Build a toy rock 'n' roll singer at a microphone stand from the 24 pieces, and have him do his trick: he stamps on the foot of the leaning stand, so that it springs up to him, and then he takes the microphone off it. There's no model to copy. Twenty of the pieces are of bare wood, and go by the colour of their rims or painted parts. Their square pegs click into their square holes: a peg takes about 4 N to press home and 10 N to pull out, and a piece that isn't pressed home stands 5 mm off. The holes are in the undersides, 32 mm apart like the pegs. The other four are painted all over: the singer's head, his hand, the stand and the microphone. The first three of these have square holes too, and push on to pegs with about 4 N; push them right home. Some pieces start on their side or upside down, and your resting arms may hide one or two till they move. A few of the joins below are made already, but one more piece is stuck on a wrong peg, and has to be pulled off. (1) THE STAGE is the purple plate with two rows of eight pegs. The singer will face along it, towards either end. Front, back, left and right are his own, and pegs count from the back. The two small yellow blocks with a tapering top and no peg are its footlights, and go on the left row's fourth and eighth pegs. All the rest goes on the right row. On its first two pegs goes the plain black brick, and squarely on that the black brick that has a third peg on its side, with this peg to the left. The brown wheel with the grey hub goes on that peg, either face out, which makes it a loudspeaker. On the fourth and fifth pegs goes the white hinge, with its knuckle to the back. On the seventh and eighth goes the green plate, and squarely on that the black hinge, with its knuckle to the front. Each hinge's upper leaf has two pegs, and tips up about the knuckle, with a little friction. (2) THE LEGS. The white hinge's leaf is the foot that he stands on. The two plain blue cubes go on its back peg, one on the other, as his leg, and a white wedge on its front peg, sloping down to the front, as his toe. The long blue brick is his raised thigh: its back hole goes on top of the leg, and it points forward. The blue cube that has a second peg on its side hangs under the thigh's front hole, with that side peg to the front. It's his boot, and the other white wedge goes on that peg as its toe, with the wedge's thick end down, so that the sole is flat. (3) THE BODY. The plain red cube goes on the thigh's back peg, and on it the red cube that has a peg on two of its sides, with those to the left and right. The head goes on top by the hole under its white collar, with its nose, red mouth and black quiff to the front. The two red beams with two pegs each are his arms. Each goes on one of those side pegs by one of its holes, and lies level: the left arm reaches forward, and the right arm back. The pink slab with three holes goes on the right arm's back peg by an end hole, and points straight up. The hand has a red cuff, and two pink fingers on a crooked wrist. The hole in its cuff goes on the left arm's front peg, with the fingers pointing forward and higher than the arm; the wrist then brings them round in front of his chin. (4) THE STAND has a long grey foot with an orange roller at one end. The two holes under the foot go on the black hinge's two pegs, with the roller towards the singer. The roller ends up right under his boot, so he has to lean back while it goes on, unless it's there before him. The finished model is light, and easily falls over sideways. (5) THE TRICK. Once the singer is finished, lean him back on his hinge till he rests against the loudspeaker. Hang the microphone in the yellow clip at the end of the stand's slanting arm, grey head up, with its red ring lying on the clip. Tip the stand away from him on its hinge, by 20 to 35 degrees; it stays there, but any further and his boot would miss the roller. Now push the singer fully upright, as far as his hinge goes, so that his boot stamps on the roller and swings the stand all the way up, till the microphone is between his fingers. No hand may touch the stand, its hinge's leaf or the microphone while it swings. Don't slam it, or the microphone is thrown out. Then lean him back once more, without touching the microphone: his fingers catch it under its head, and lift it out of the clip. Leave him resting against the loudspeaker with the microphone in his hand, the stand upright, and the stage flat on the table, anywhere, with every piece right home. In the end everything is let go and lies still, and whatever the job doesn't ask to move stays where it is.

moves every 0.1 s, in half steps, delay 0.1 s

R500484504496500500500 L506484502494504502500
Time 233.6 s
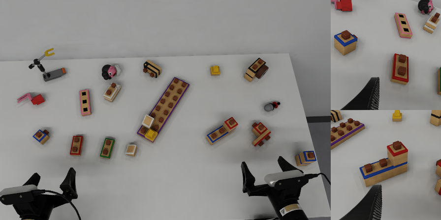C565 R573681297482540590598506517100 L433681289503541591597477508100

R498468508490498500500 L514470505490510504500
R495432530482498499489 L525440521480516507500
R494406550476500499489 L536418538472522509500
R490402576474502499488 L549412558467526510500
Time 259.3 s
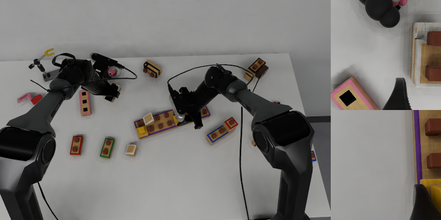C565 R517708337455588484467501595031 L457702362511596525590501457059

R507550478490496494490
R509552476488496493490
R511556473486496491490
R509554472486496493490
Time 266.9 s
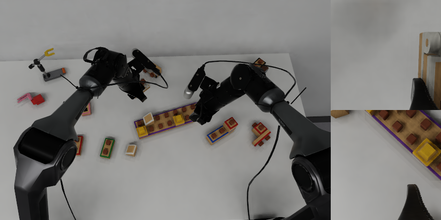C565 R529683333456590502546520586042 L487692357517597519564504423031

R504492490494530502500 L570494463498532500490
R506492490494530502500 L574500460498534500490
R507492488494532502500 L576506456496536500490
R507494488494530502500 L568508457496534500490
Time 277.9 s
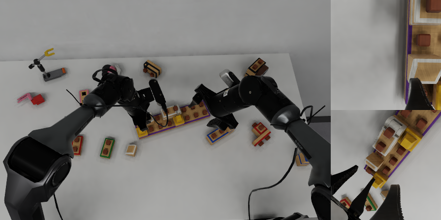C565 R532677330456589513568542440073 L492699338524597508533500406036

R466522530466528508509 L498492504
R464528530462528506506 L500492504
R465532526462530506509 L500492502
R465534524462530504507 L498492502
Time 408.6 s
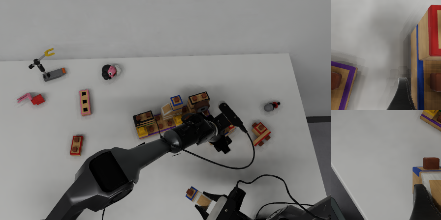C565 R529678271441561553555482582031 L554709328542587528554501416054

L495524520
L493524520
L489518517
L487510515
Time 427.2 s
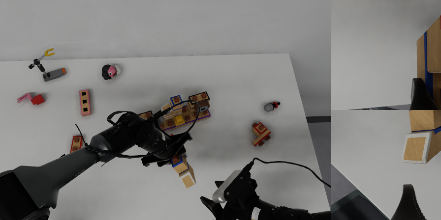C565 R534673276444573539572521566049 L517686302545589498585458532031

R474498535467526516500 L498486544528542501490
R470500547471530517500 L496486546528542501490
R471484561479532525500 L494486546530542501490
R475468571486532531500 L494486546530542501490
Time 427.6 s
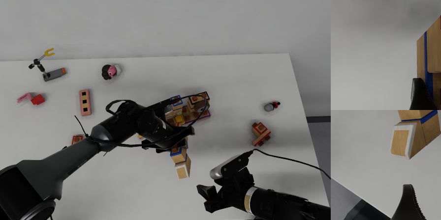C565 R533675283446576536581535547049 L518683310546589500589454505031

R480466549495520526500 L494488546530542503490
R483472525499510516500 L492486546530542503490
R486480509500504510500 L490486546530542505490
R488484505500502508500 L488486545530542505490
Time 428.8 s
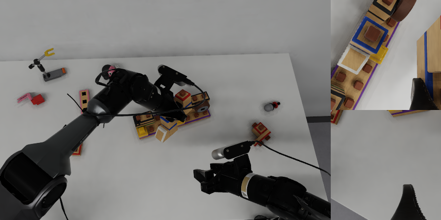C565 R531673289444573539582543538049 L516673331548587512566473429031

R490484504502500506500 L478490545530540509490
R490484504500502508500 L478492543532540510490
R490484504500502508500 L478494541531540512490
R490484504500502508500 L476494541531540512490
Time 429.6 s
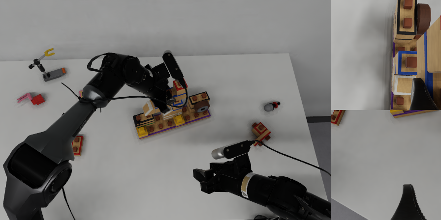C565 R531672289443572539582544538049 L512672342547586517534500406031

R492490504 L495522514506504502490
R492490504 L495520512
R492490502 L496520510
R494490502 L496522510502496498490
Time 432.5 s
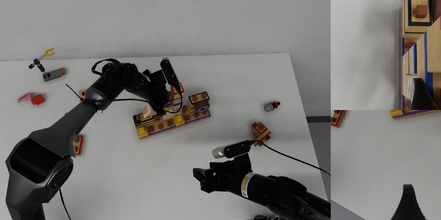C565 R531672289443572540582544537049 L511681344549586518533501406031

R494492502 L500500500
R494492502 L500494500
R494492502 L502494500
R492492500 L500496500
R492492500 L500496500
R494492502 L502496500
R494492502 L502496500
R494492502 L500496500
R492490500 L500494500
R492492502 L502496500
R494492502 L502496500
R494490502 L500494500
R492492502 L500494500
R492492500 L502496500
R492492500 L502496500
R494492502 L498520490496502506490
R494492502 L495542480490504510490
R494492502 L491556478487504511490
R492492500 L489566473485506513490
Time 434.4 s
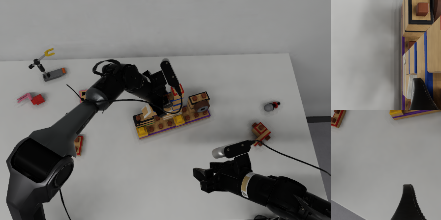C565 R531672289443572540582544537049 L510683344548586518533501406031

R492492500 L485570471483506515490
R494492502 L484572467481508515490
R494492502 L485568469481506515490
R494492502 L485568469483506515490
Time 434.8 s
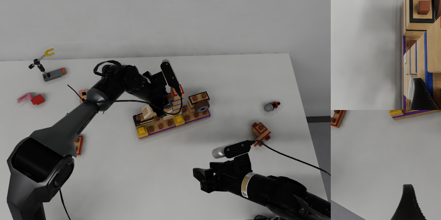C565 R531672289443572540582544537049 L511683344548586518533501406031

R492492502 L491546478488504509490
R492492502 L497524488494502506490
R492492500 L498510496498500502490
R492490500 L500496502502498498490
R494490502
R494492502
R494492502
R492492500
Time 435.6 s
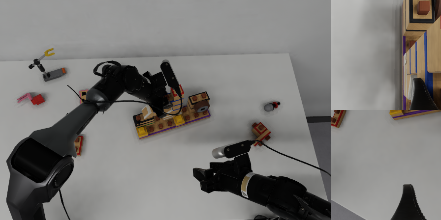C565 R531672289443572540582544537049 L511684344548586518533501406031

R494492502
R494492502
R494492502
R492492500
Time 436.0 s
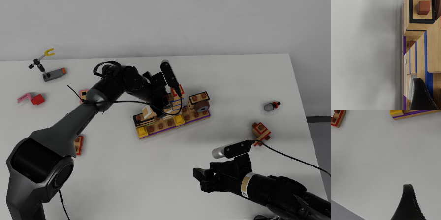C565 R531672289443572540582544538049 L511684344549585518533501406031

R492492500
R492492500
R494492502
R494492502
R494492502
R494492502
R494492502 L500500500
R492492500 L500500500500500500520
R492492500 L500500500500500500520
R492492500 L498500498500500500513
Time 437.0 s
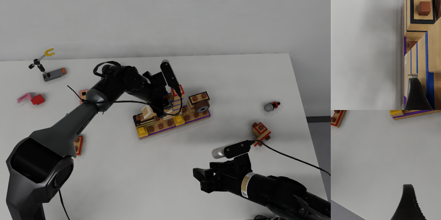C565 R531672289443572540582544538049 L511683345549585519534502406049

R494492502 L498500494
R494492502 L498500494
R494492502 L500498494
R494492500 L490482490
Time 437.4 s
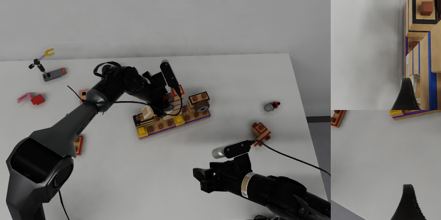C565 R531672289443572540582544538049 L511684345549585520534502406050

R494492502 L481468485
R494492502 L473446483
R492492500 L465434482
R492492500 L445442477494490504500
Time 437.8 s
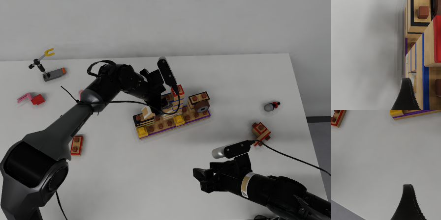C565 R531672289443572540582544538049 L508677344550584521534503406050

R492492500 L429452475492478506500
R494492502 L429466477492474506500
R494492502 L423478482490466506500
R494492502 L416482488490458504500
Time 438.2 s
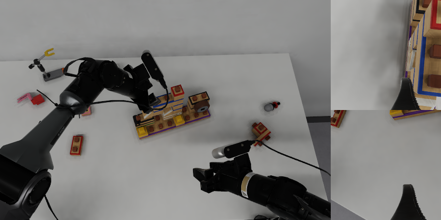C565 R531672289443572540582544537049 L497669342545585526547503412050

R494492502 L412490490490454504500
R494492502 L412494492490452504500
R492492500 L416504494490452504495
R492492500 L418510496488452503495
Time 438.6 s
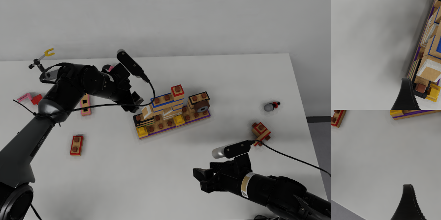C565 R531672289443572540582544538049 L483667341536587533568499427048

R492492500 L420516498488450503495
R494492502 L422520500488450503500
R494492502 L424524504488450503500
R494492502 L424528506488452503500
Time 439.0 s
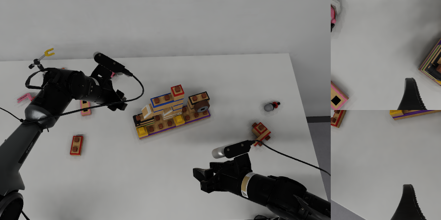C565 R531672289443572540582544537049 L470671341525590536586497449044

R494492502 L426534508488452503500
R494492502 L426538508488452503500
R494492502 L427544513488450503500
R494492500 L427550515486450505500
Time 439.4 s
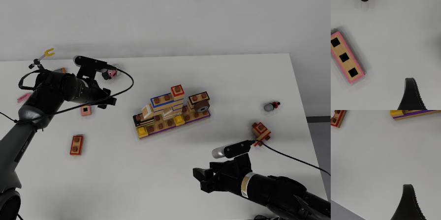C565 R531672289443572540581544538049 L458676343514592537596495474044

R494492500 L427560517486452505500
R494492500 L429564517486454505500
R494492500 L449548512490466506500
R494492500 L451552512488468505500
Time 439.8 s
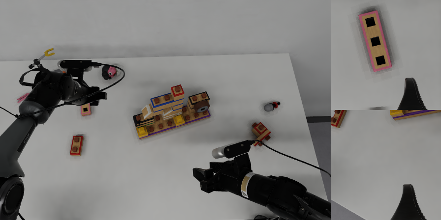C565 R531672289443572540581544538049 L447684346503594533600497499044

R494492502 L453556512488470505500
R494492502 L451558514488470503500
R494492502 L463550514492478504500
R494492502 L473542515496484504500
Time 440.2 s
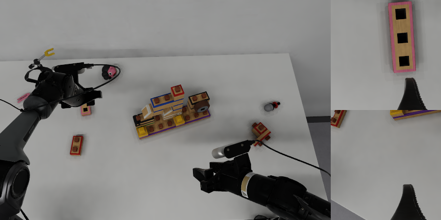C565 R531672289443572540581544538049 L441693348497596527599499514044

R494492502 L483534513498490504500
R494492502 L485530511498492502500
R494492500 L488526507496494502500
R494492500 L488524503496496502500
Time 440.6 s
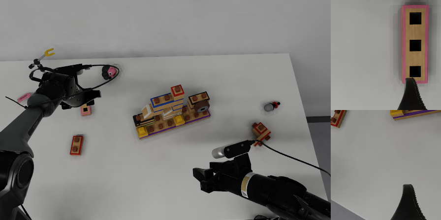C565 R531672289443572540581544538049 L439698350496596527598499518044

R494492502 L488522503496496502500
R494492502 L488520503496496502500
R494492502 L488522503496496504500
R494492502 L490518502496496504500
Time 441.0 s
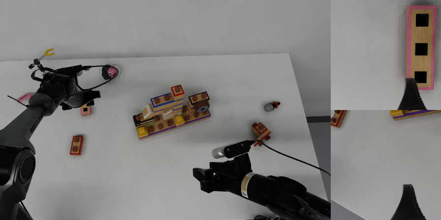C565 R531672289443572540581544538049 L438701350495596526598500520044

R494492502 L492512502
R494492502 L494506500
R494492500 L496504500
R494492500 L496504500
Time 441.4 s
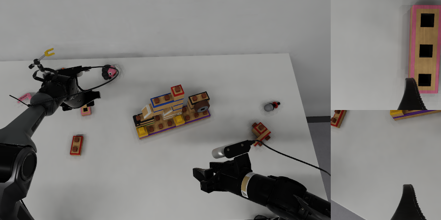C565 R531672289443572540581544538049 L438702350494596526598500521044

R494492500 L496504500
R494492502 L496504500
R494492502 L496504500
R494492502 L496502500
R494492502
R494492502
R494492502
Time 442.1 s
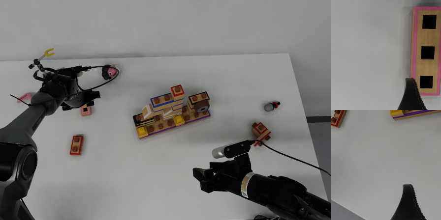C565 R531671289443572540581544538049 L437702351494596526598501521044

R496494502
R498496500 L498502496
hold
hold
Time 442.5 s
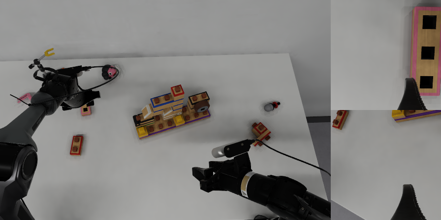C565 R530671290442571540581545538049 L437702351493596526598501521044

hold
L498518502
L498532506
L498536508
L497532512
L499526512
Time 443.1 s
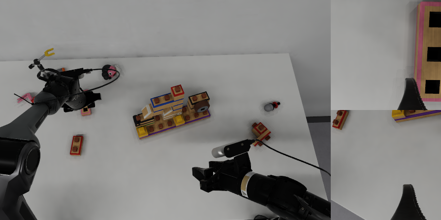C565 R530671290442571540581545538049 L437707351493597524598502521044

L498522508
L498520506
L498520506502498498500
L500520506
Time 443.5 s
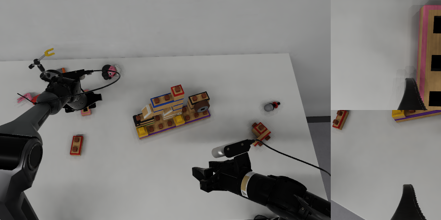C565 R530671290442571540581545538049 L437711352493597524598502521044

L500518504
L500510504
L500506502
L500502502
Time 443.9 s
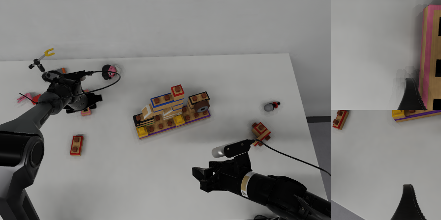C565 R530671290442571540581545538049 L437712353493597524598502522044

L502500502
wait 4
L500502502502502498476
L500502502502502500476
L500500500500500500489
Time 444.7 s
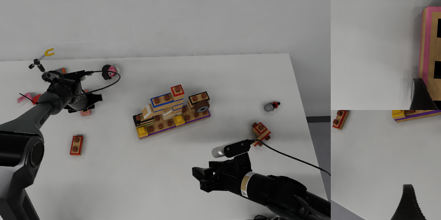C565 R530671290442571540581545538049 L436712353493597525598501522031

L500500500500500500490
L500500500500502500490
L500500500500502500490
L502500500
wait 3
R499488486498496502500 L504480502502500498490
R495474472496494502500 L504462504504500498490
R505460448490490502494 L510438502504502498490
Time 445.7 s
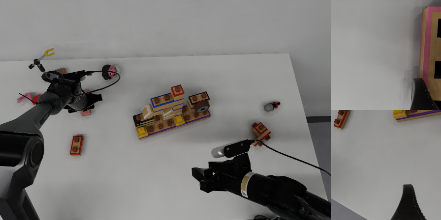C565 R529669288441571538580546539049 L436712353493597525598501522031

R515450433488490501494 L514420501504504498490
R510474452490494500500 L532414496514512497490
R499504476492498498500 L549416490520520497490
R490518496 L555430489522522497490
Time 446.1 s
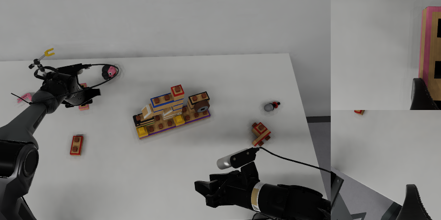C565 R529662279436571531576551540044 L439699353495595531598499518031

R492518502 L559436487526524495490
R498516502 L563436485528526495490
R502516502 L555446487524522497490
R504516502 L559446485524524497490
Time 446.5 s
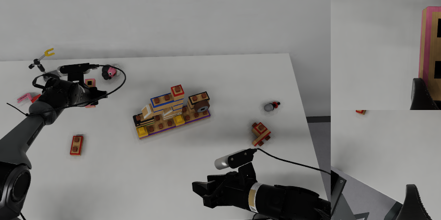C565 R528663279436571531576552539044 L449690351502590544600496504031

R504514502 L563446479526526497490
R504514502 L551458484522522497490
R504514502 L555458481524524497490
R504514504 L563458477526528497490
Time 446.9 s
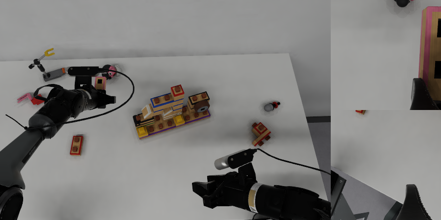C565 R528663279436571531576552539044 L457684348509584553600495492031

R504514504 L551464480522524497490
R502512502 L557464479524526497490
R502510502 L563464473526530497490
R502510502 L553470477520524497490
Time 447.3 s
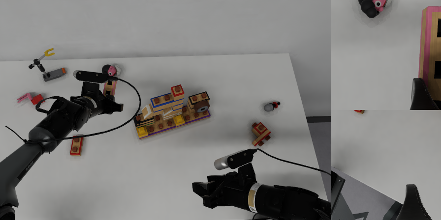C565 R528663279437571531576551539044 L466679343518578560597496476031

R502510502 L557470475522526497490
R502510502 L566472467522528495490
R502510502 L553476475518522495490
R502510502 L557478471520524495490
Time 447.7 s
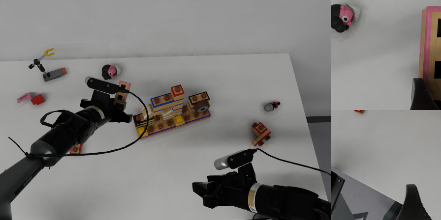C565 R528663279437571531576551539044 L475676338528571564593498462031

R502510502 L564478465522528495490
R502510502 L556480469520524497490
R502510502 L558480467522526497490
R502508502 L564480461524528495490
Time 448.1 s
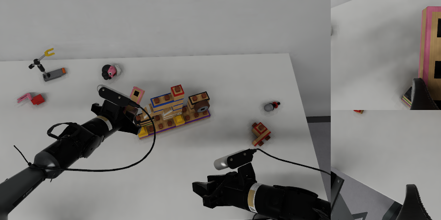C565 R528664279437572531577550539044 L484675333538565566587501450031

R502504502 L554482467520524495490
L556486461518526493490
L560490453518528493490
L556490457516524495490
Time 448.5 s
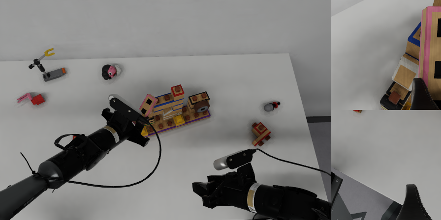C565 R528664279437572531577550539044 L493675326549558565578505438031

L556490453518526495490
L559492449520528495490
L552492454518524493490
L553492448518526493490
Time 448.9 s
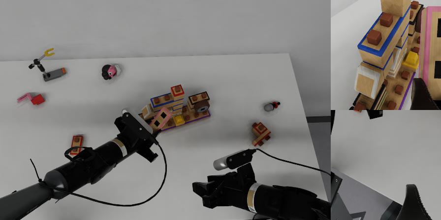C565 R529664279437572531577550540044 L503675318559552562567510427031

L555496443518528493490
L549500446516526495490
L547502440518526495490
L547502434518528495490
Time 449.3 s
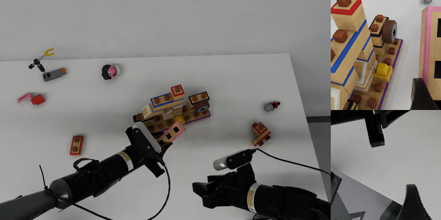C565 R529665279438572531577550540044 L511675309570545556556515419031

L541502440516526495490
L537498436516526493490
L533496434516526491490
L531496433518526491490
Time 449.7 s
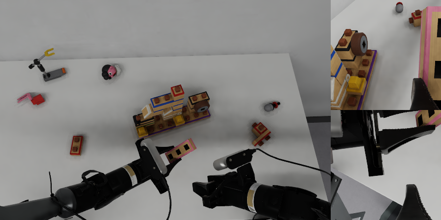C565 R529665279438572531577550540044 L517676298579538549545520413031

L522496455514518495490
L516492463512514495490
L512490465510512494490
L508490464508512494490
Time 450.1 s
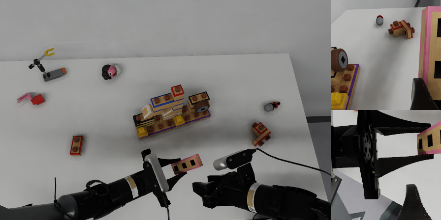C565 R529665279438572531577550540044 L520676291584533543536525410031

L507488470508510492490
L505486476506508492490
L505484478508508492490
L505486478506506494490
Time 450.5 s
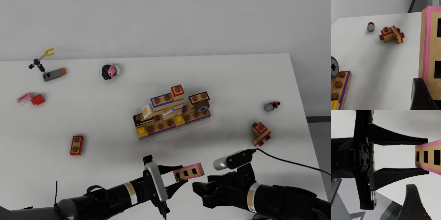C565 R529665279438572531577550540044 L520675287586530540533526409031

L505486478506506494490
L505486478506506494490
L503486488504504494490
L502486494504502494490
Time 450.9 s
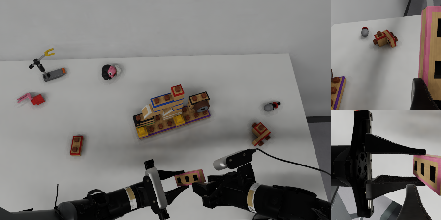C565 R529665279438572531577550540044 L521675284588529538530529409031

L500486496
L500488496
L500490498
L502488498
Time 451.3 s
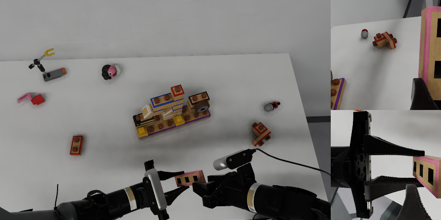C565 R529665279438572531577550540044 L521675283588528538530529409031

L502488498
L500490498
L500490498
L502490498
L502488498
L502488498
L502490498
L502490498
R492512508 L502488498
R485522517 L502488498
R479528519 L502490498
R479524515500500502500 L500490498
R481518511 L502490498
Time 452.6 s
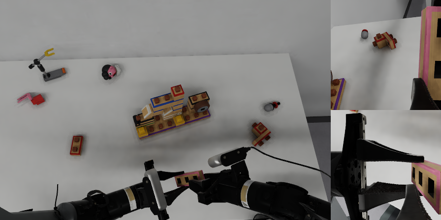C565 R526669282438572530577550539044 L521675283588528538530529409031

R486514509 L502490498
R488512507 L500490498
R488512507 L500490498
R490512508 L502490498
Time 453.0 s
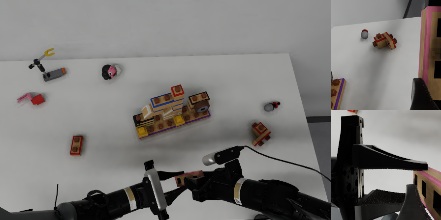C565 R524671283438572531577550539044 L521675283588528538530529409031

R490510506500500502500 L502488498
R494506504 L502490498
R496502502 L502490498
R498500500 L502490498
